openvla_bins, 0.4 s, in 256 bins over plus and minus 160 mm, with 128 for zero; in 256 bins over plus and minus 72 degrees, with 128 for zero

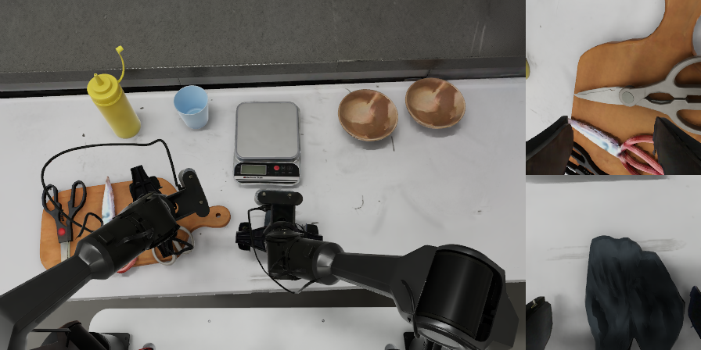R 28 118 863, -3 0 100, 100 2 3, 99. L -204 61 790, -23 -1 97, 32 94 9, 58. Camera 863, -1 -39 -92

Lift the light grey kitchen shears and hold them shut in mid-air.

128 129 130 128 128 128 255 128 128 128 144 130 63 154
